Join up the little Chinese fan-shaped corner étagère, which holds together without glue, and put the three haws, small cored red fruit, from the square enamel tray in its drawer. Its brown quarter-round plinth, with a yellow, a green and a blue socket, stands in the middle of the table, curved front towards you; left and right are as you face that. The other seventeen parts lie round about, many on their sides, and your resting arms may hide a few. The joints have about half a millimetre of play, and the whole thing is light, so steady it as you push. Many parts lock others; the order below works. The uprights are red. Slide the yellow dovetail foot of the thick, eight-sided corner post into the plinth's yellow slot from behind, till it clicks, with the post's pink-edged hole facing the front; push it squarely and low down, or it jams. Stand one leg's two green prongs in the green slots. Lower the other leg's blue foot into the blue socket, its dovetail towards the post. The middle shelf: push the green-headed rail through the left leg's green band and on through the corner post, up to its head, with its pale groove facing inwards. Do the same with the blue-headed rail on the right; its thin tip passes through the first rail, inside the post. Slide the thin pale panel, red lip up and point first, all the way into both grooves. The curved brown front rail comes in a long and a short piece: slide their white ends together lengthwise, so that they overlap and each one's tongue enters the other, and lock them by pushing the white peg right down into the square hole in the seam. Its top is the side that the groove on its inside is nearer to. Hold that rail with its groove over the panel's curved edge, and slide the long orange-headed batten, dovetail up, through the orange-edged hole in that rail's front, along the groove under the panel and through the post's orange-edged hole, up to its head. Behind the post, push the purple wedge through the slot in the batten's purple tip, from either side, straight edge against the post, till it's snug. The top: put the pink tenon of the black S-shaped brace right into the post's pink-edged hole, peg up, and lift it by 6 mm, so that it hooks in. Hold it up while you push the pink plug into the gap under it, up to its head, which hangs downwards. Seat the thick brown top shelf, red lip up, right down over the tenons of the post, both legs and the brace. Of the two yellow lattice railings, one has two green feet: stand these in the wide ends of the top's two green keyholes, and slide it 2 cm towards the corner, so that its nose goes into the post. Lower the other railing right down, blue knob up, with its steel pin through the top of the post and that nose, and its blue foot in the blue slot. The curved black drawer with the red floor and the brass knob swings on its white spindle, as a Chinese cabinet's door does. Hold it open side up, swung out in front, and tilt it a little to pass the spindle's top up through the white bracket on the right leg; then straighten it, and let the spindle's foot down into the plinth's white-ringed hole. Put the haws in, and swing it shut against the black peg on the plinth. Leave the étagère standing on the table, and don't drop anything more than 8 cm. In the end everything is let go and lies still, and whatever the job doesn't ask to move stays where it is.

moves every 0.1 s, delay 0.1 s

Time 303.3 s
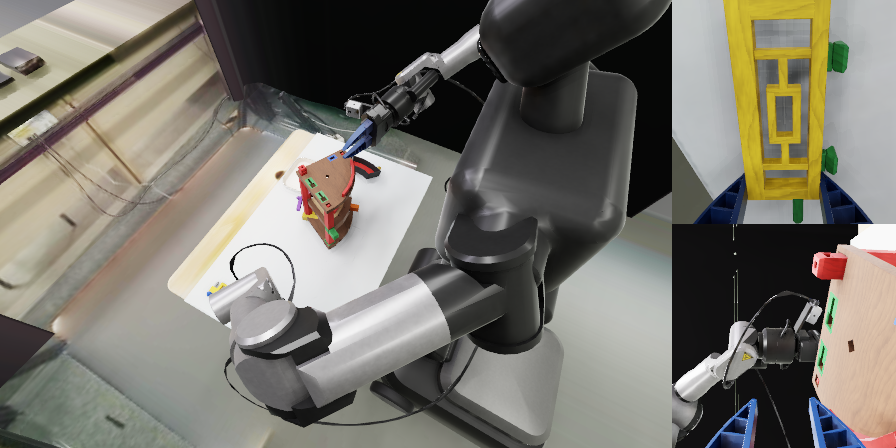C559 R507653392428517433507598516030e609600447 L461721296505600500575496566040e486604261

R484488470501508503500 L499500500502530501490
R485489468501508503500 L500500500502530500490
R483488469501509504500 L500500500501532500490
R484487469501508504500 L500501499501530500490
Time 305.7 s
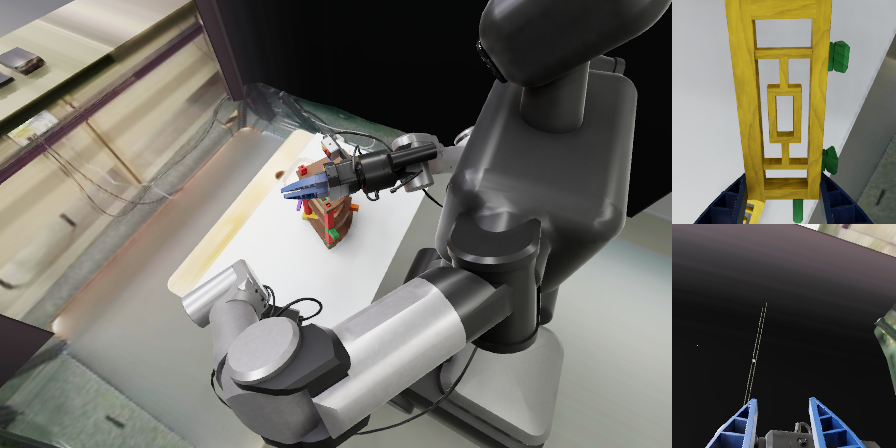C559 R473637348403506478500597526030e598654395 L455702298504600507481507402040e487593254

L494467519503511502490
L495468520503511502490
L496469521503510502490
L497469522503510502490
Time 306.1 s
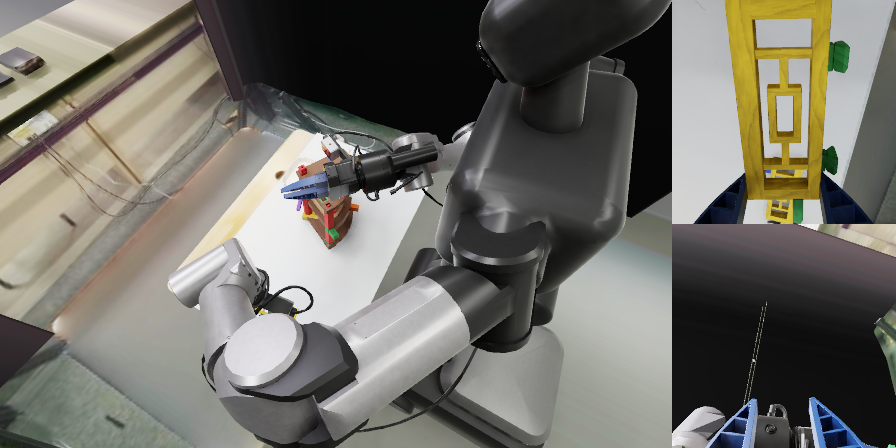C559 R473637348403506478500596526030e597653397 L454690306503600509465510407040e487588254

L497470522503510502490
Re496498507 L497470523503510501490
Re495497508 L497471523503510501490
L497471525503510502490
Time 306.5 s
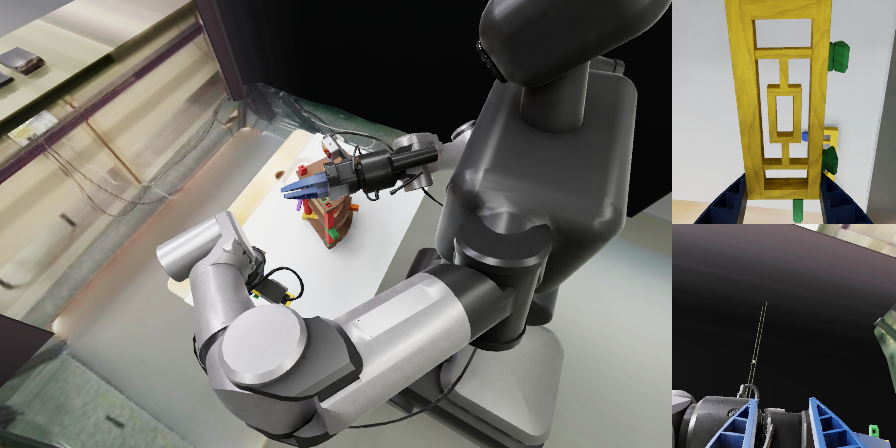C559 R473637348403506478500597526030e597653399 L453678314503599512451512414040e487584256

L498471525503509502490
L499471525503509502490
L499472525502510502490
L500473526502510502490
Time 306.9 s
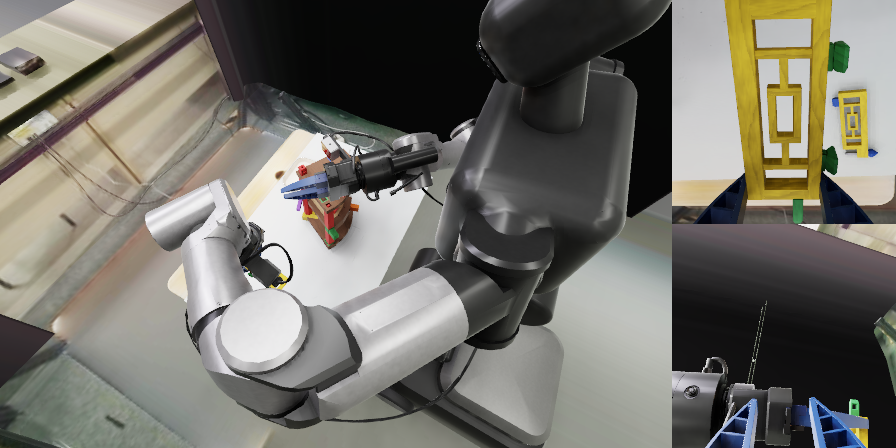C559 R473637348403506478500596527030e596652400 L452666324503599515439514422040e486581260

L500473527503509502490
Re496498506 L500473527503509502490
Re496497507 L501473528503510502490
L501473528503510503490e498486518
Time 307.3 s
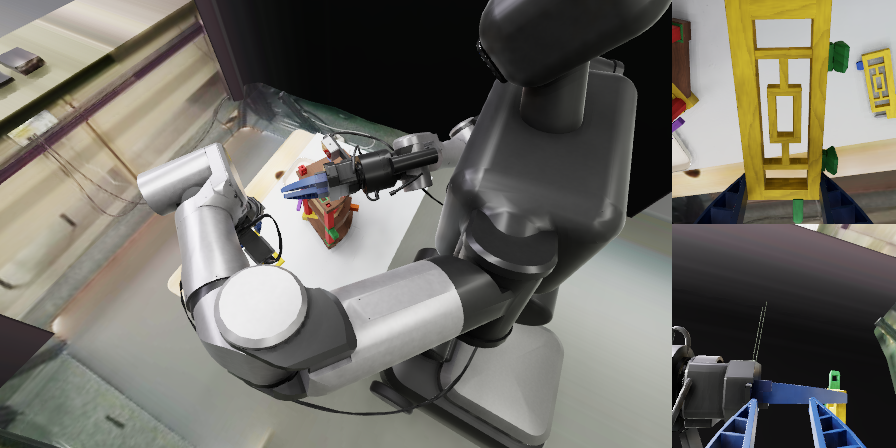C559 R473637348403506478500596526030e596652401 L452656334502598518429514431040e484578266

L501474528503510503490e499485518
L501475528503511503490
L503476527502511503490
L504476529503512503490
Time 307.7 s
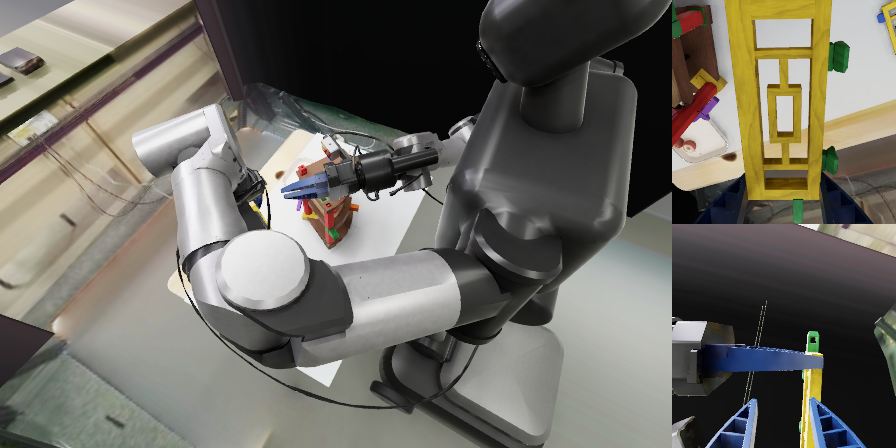C559 R473637348403506478500596527030e595652401 L453645345501598521418513444040e484574273

L504477530504512503490
L504480526503511503490
Re496498506 L503488515502506502490e503488512
Re496497506 L503492514502506502490e503488509
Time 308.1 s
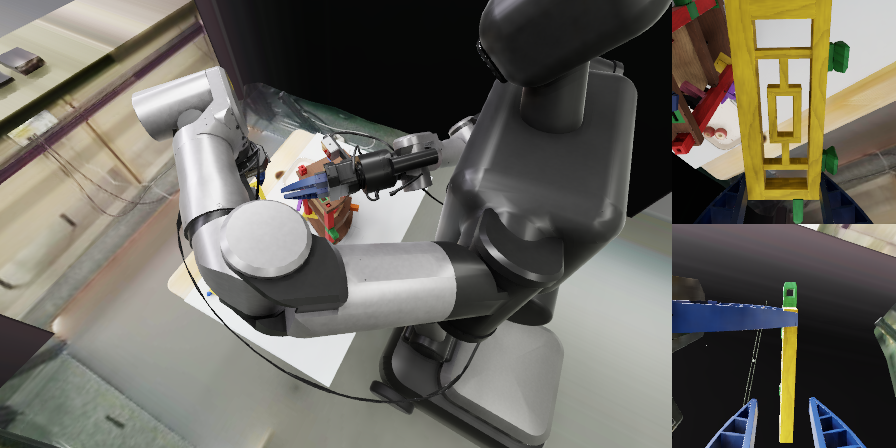C559 R473637348403506478500596526030e595652402 L455637356501597525410512458040e483572280

L502493512501508503490
L504492515502508502490
L503493512502506502490
L502494510501505501490
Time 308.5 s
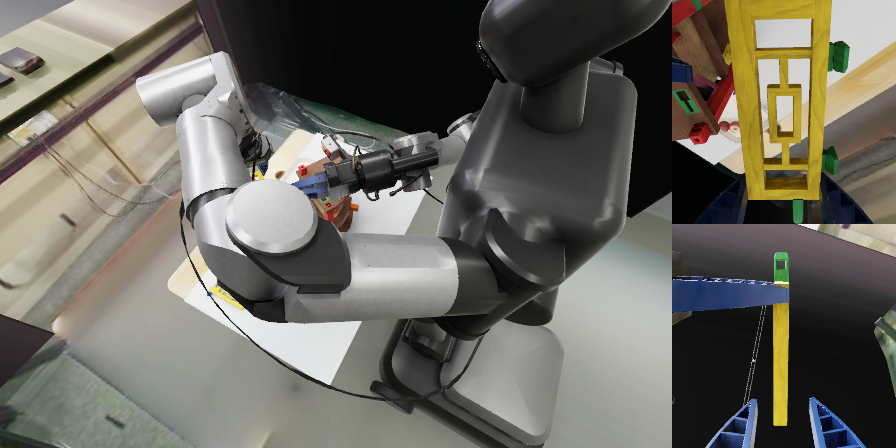C559 R473637348403506478500596527030e594651403 L456634361500596527406509468040e484569283

L502496507501503501490
L502498506501503501490e503492503
L502498506501504501490e503491503
L501498505501503502490
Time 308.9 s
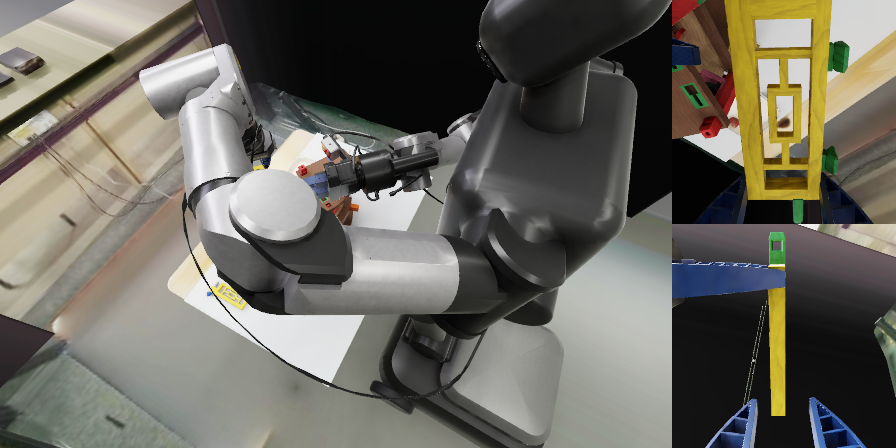C559 R473637348403506478500596527030e594651403 L457633364501596528404508473040e485568285

L502499506501504502490
Re496498505 L502499506501505501490
Re496498505 L501499504
hold
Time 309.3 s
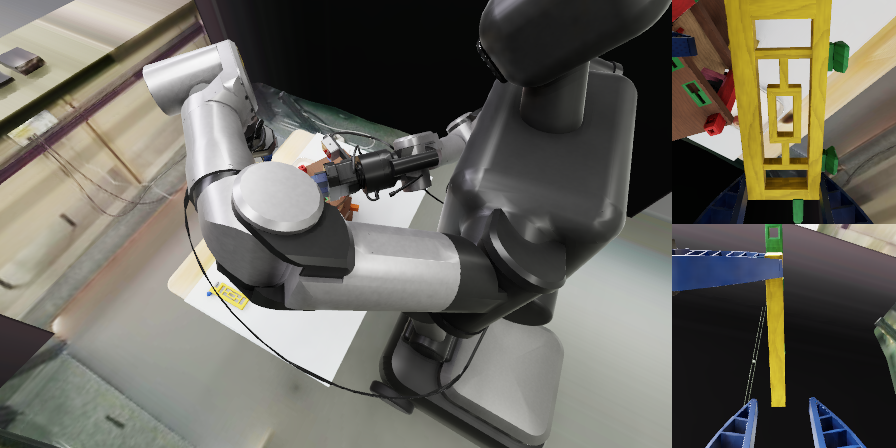C559 R473637348403506478500596526030e594651404 L458632366500596529402507479040e485566286

hold
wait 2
R492499498
R486499497
R485499497500500499500
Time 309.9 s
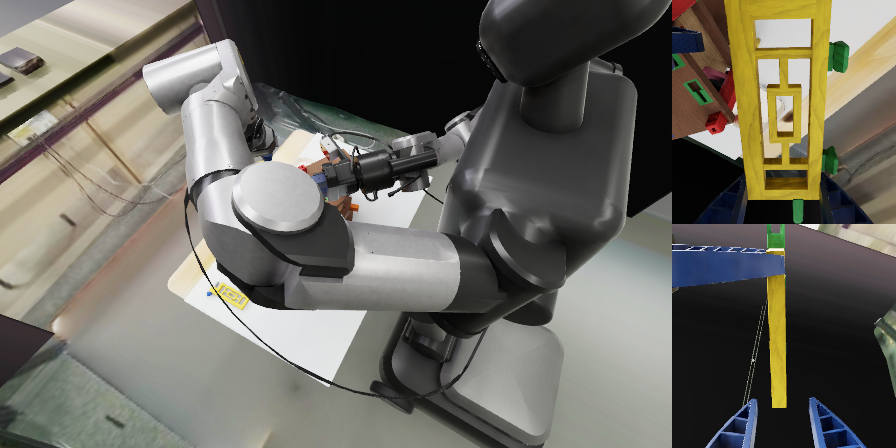C559 R472637347403506478500596527030e592650404 L458632366500596530402507479040e485567286

R487499498
R489499499
R491500499
R492500499e491496503
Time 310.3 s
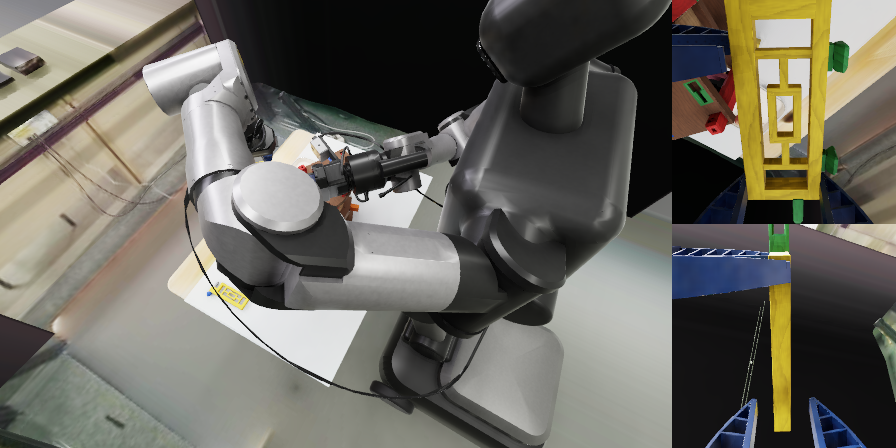C559 R467637346403507478501596527030e587649404 L458632366501596530402507479040e485567286

R493499498e490496504
R493501498
R494502499
R496501499500500500470
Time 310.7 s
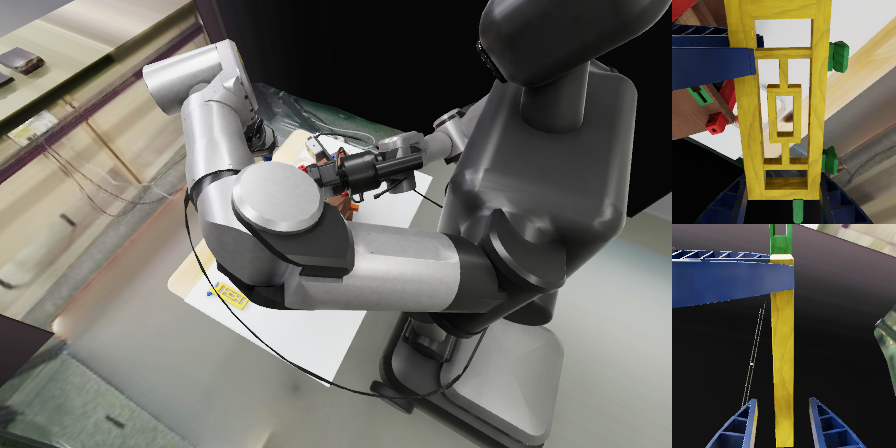C559 R464636346403507478501596527030e584648404 L458632366501596530402507479040e485567286

R499500499499500500470
R499500500499500500484
R499500500499500500492
R500499500500500500492
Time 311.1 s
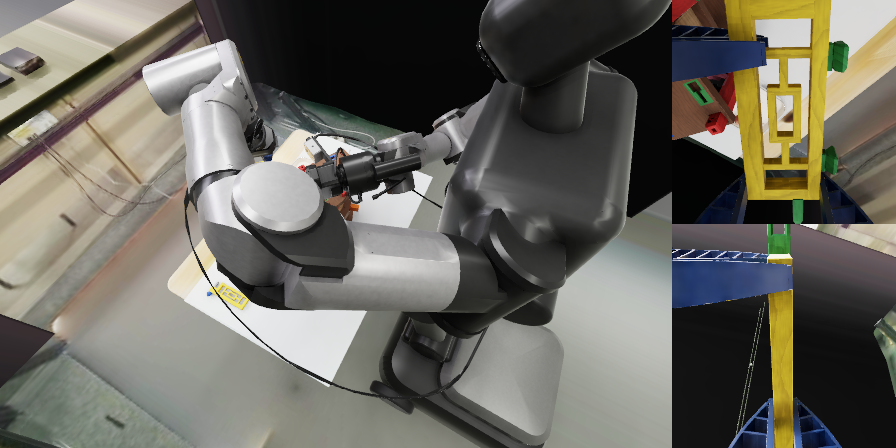C559 R464637346403507478501596527010e583648404 L458632366501596530402507479040e485567286

R500499500500500500492
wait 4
L500500500500500501516
L500500500500500501516
L500500500500500500514
hold
hold
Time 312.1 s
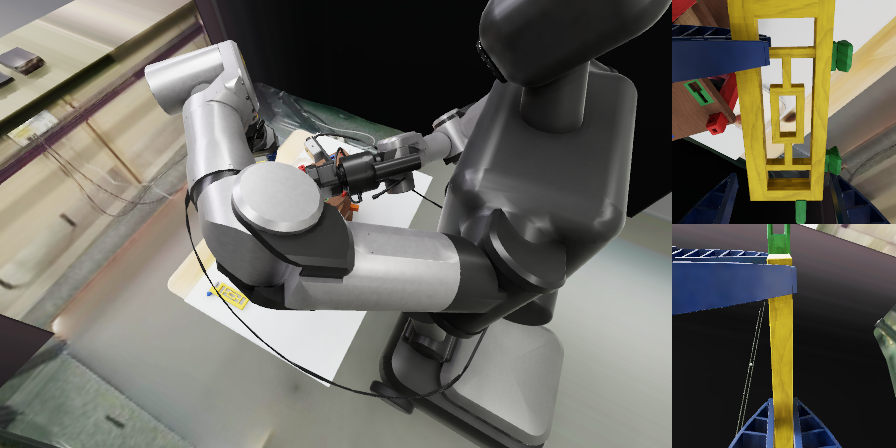C559 R464637346403507478501596527010e583648404 L458632366500596530402507479055e485567286

hold
hold
L500486495
L500471491
L498466493
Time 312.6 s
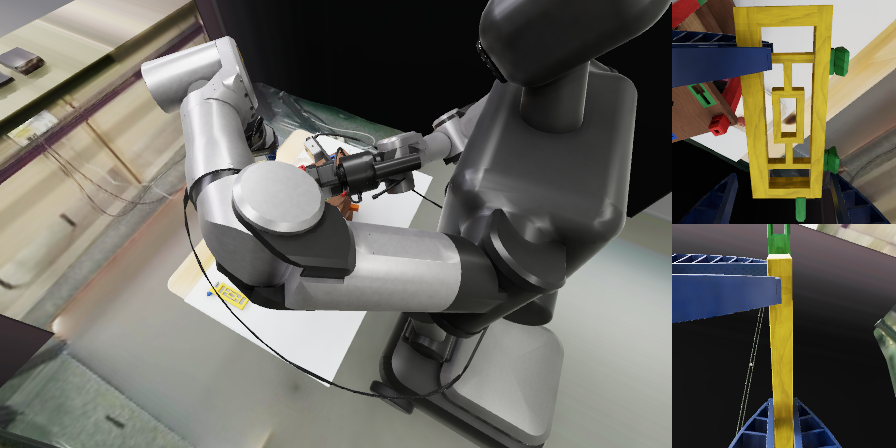C559 R464637346403507478501596527010e583648405 L458629364501596529402507479055e485566285

R504501507501499496492 L494478488503498498500
R509501515502499491492 L491488480504497496500
R514500526505500487492 L495503477506494491500e500502474
R518498530505499485492 L503514480508492487500e500507470
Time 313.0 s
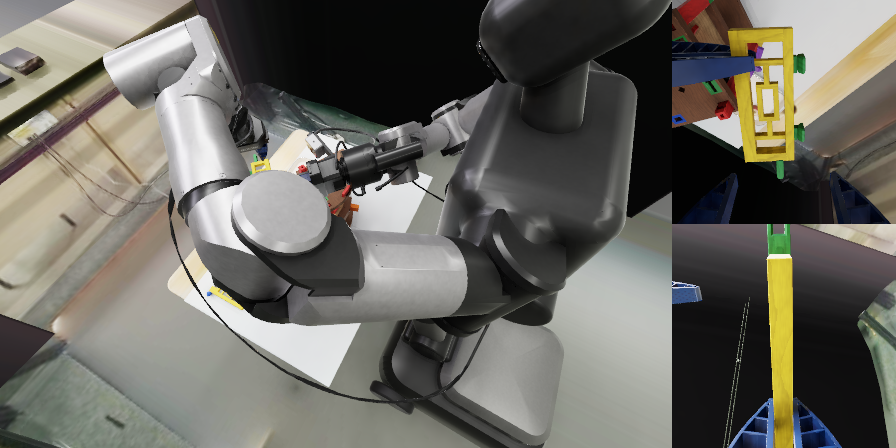C559 R467638349404518477511595528010e582644411 L457621359504594534403513477055e486564280

R511496520504500492492 L502514486504494492500
R511496520504500492492 L504515491505494491500
R520504523504499485492e492467532 L510518494508493488500
R521499531506500484492e492459535 L509525490508491485500
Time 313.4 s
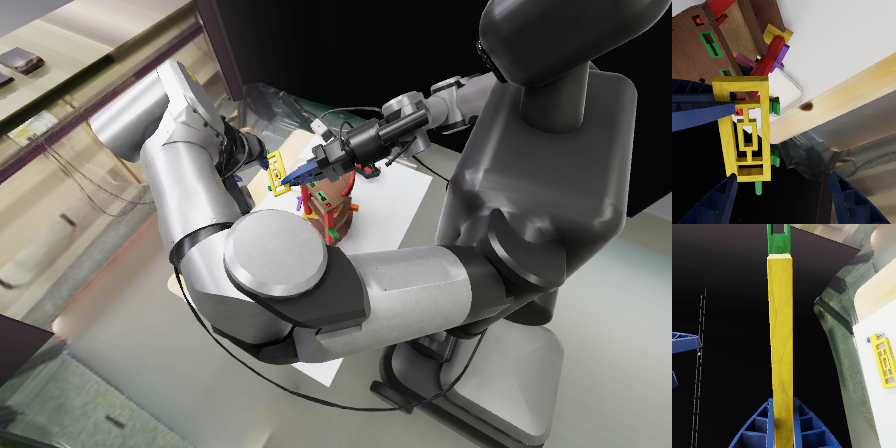C559 R473639358410536476528590533010e579634423 L459627354515589543409529470055e486567271

R521499529507499484491 L511524493509491485500
R520500527506499484491 L510523494509491485500
R519501526506500484491 L510522494509491486500
R518502523506500484491 L509522496509491486500
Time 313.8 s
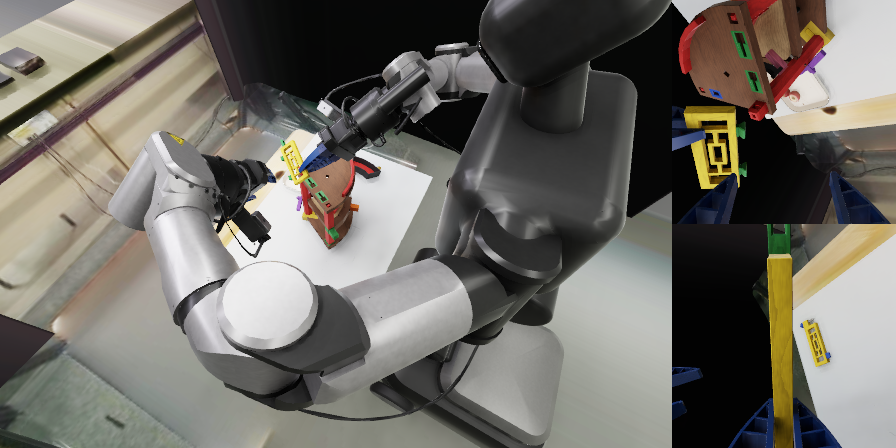C559 R483641368423560478549577540010e576619434 L463636352526578557422552465055e486574262

R517503522506500484491 L509522496509491485500
R516505520506500484491 L508521497509491485500
R514506517505500484491 L507521497508491485500
R512507512505500483491 L505520497508491485500
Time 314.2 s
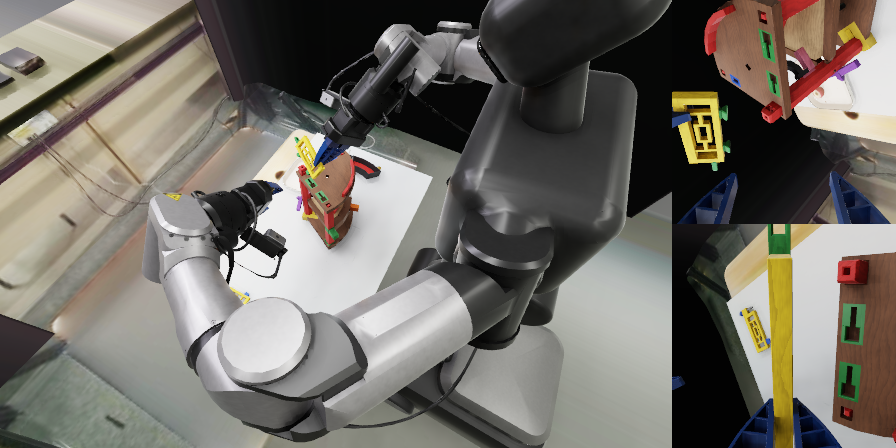C559 R492644375441579482565560546010e571609437 L467644351533563570439571465055e487582256

R511508509505500483491 L504520498508490485500
R509510502505499483491 L504520499509490485500
R507511500505500483491 L504520499509491485500
R504512495505500482491e471475483 L503521499508491485500
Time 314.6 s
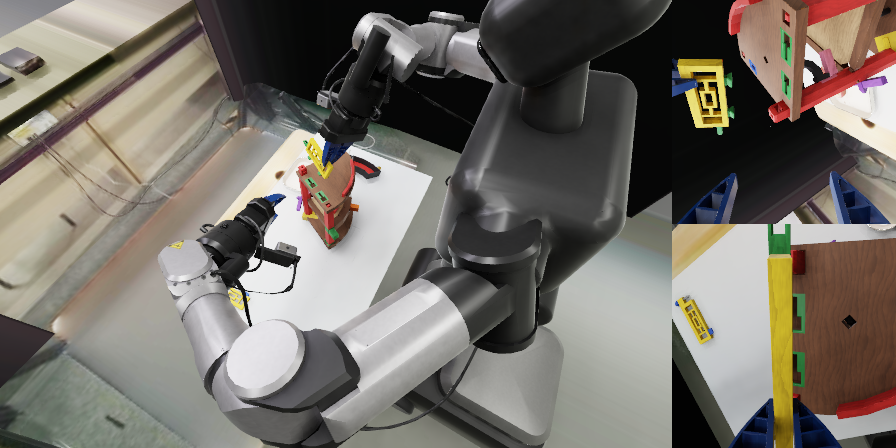C559 R497647377462592488577539550010e563603433 L469651351535545582460587469055e488592253

R501513491505499482491e469472479 L503520500508491485500
R495514488506499483491 L504519502509491485500
R494514486506499484491 L505518502508492486500
R496509489504500489491 L504513501505495491500
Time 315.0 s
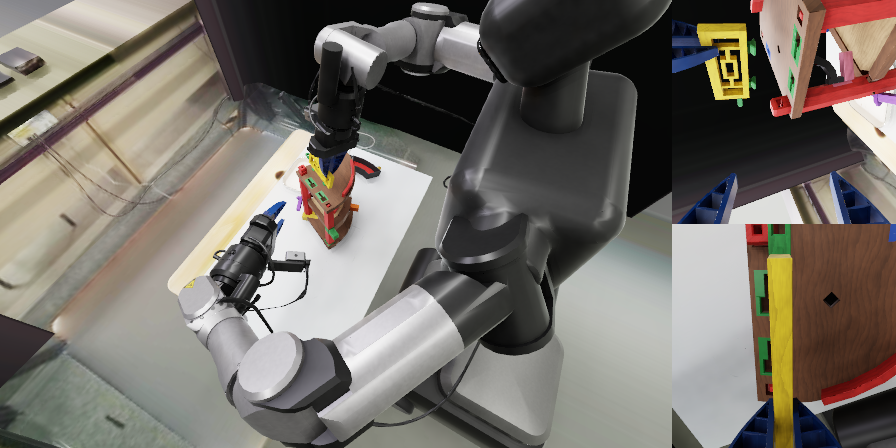C559 R497653372487599494583515554010e551595424 L470658352531527591483596477055e489602252

R496506492502501493492e486482484 L506507505503497495500
R496506493502500494492e489480486 L507504508503498496500
R494505497503500495491 L509505508502498496500
R496505495502500496491 L506504507502498497500
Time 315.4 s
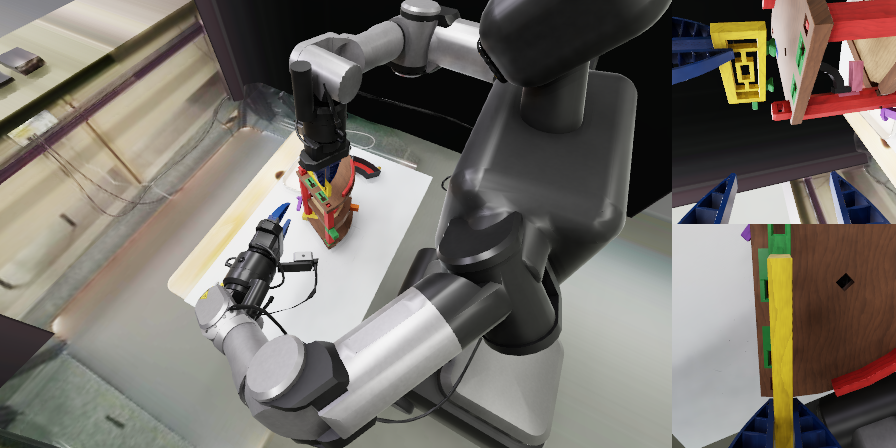C559 R496656368498600496584504555010e544590416 L472661354529520594492598482055e491608253

R498504497501501497491 L504502505
R500504500e498490497 L502501502
R500506502e500489500
R498506506
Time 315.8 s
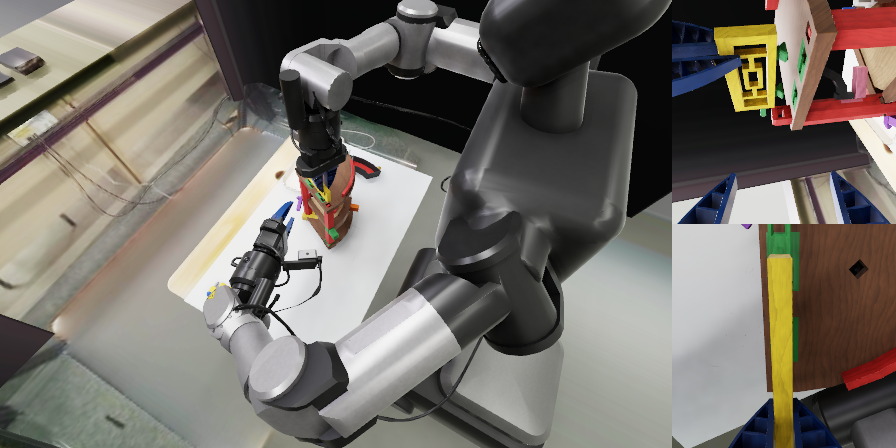C559 R495657366501600496584501555010e542588412 L474662355529518594494598483055e491610253

R500507504
R500506503
R500505503
R500502502e500496500
